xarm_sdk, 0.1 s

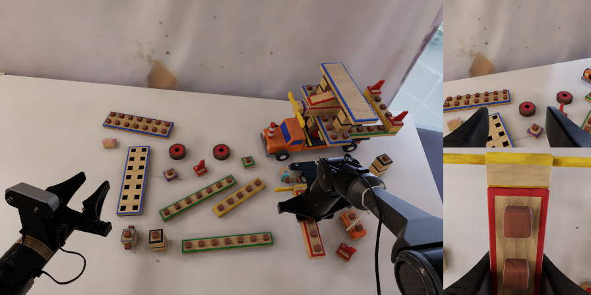R 332 -200 62, 6 3 -100, 22 -97 -1, 31. L 252 246 247, 97 -19 -18, -21 -98 -7, 47. Camera 2 -36 733, 60 8 -79, 13 -99 0
right.set_servo_cartesian([332.1, -199.8, 61.8, -179.2, -3.9, 12.8])
right.set_gripper_position(265)
left.set_servo_cartesian([252.4, 245.6, 247.2, -158.5, -78.9, -33.1])
left.set_gripper_position(404)

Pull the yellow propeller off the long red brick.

right.set_servo_cartesian([356.5, -192.5, 103.7, -179.3, -10.7, 13.1])
right.set_gripper_position(0)
left.set_servo_cartesian([259.8, 211.8, 253.9, -163.9, -80.6, -36.0])
left.set_gripper_position(405)
